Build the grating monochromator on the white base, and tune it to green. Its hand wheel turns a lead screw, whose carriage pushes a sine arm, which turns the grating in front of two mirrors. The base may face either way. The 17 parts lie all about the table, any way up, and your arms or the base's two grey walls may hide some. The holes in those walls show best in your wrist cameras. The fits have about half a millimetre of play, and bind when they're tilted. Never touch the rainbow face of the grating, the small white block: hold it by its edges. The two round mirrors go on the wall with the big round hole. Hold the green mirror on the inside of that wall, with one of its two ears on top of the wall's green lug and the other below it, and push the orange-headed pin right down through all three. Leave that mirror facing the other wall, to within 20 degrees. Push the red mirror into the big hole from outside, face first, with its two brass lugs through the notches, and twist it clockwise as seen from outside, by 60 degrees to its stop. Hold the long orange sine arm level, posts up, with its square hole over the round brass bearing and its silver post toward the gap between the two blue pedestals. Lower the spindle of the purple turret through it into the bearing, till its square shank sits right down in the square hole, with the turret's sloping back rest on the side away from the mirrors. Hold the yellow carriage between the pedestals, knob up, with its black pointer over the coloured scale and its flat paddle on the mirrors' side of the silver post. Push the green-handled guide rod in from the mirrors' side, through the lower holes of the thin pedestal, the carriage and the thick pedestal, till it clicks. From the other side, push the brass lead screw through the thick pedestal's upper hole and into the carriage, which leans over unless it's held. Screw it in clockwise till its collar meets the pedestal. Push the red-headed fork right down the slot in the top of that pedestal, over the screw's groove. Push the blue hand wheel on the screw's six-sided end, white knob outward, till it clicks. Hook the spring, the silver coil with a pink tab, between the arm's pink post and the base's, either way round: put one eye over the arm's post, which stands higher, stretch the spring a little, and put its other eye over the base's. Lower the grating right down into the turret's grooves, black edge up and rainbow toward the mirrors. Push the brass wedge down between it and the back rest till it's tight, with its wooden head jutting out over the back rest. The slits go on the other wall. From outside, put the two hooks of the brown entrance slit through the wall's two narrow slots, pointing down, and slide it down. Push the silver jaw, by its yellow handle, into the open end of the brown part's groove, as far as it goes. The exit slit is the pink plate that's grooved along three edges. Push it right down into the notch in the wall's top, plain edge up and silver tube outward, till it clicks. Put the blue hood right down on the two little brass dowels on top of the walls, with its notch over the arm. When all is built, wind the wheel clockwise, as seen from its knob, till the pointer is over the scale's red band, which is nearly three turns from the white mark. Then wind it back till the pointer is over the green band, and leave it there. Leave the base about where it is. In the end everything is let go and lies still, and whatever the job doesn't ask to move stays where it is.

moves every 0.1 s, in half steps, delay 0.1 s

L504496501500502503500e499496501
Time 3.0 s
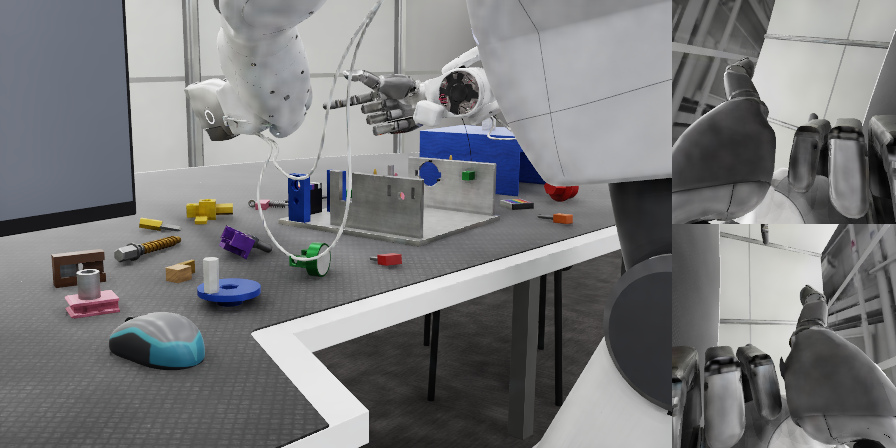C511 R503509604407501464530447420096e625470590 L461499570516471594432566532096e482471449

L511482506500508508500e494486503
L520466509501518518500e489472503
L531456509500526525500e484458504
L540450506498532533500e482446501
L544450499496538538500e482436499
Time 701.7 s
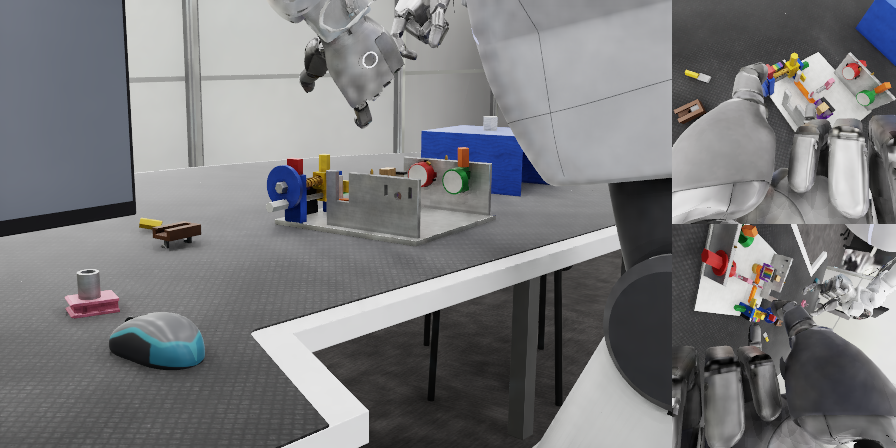C511 R535490600507575434572451452029e621419589 L499507532489528595585553494067e486461413

L514496503500512508500
L511498503499512510500e490484510
L514498503497516511500e489480514
L510494504500514511500
L511496503500512511500
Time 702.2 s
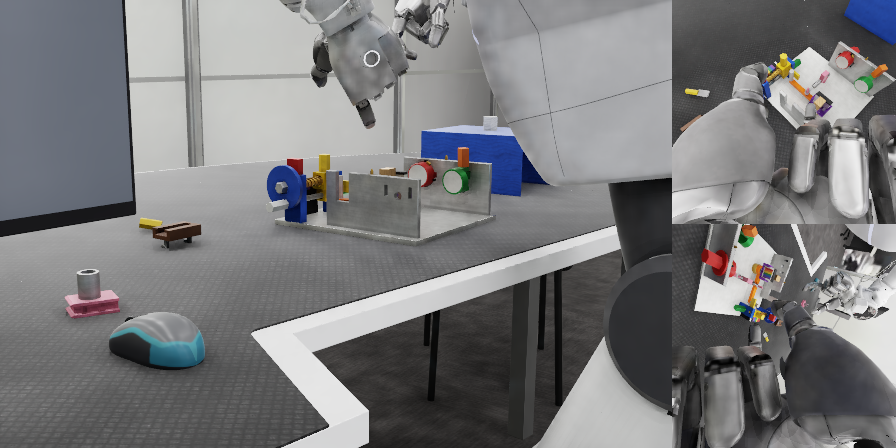C511 R535490600507575434572451452029e621419589 L503506533499529596578561483067e484459416

L508498500500508506500
L507500501500510506500
L507500501499512510500e490478513
L507496501500512511500e489474514
L507494501500512511500
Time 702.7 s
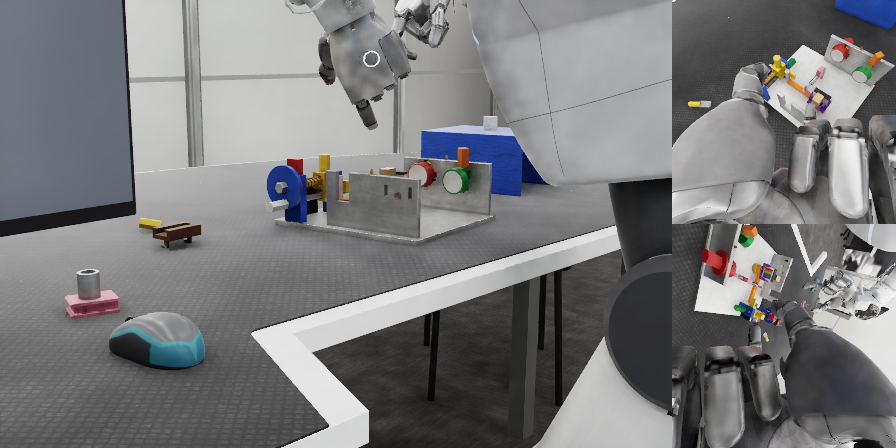C511 R535490600507575434572451452029e621419589 L505506533506530595570566475067e483457418

L506498503500510508500
L507498501500514511500
L508498500500518514500
L507496501499518516500
L504498501499510510500
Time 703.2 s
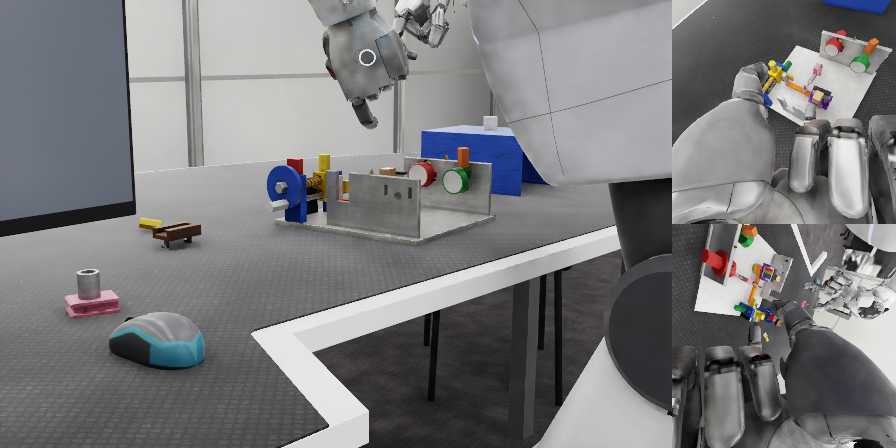C511 R535490600507575434572451452029e621419589 L507505534515531594558574466067e481452421

L504498501500516514500
L507500499501526521500
L506496500501528524500
L504498499500526525500
L500498497500528525500
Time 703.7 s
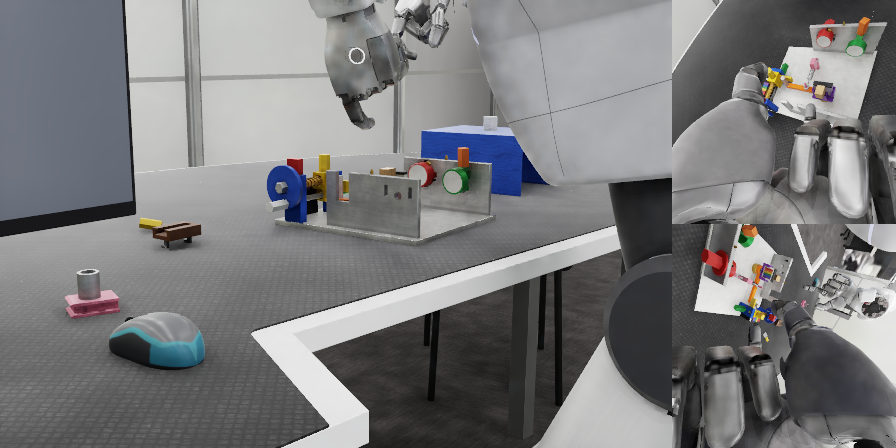C511 R535490600507575434572451452029e621419589 L509505533527535589537582456067e479445424

L497498497500528525500e496452521
L497498500500516514500e499462516
L500496503
hold
hold
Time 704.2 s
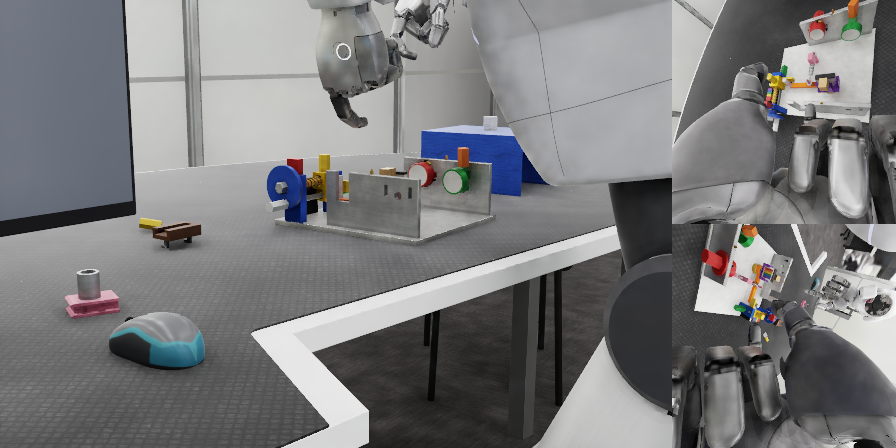C511 R535490600507575434572451452029e621419589 L509504533535540585519586452067e478438428

hold
L496500499501512510500
L492500497501524521500
L489500497500526525500
L486500497500526525500e503444523
L484500496501528524500e507436524
L482498499501528527500
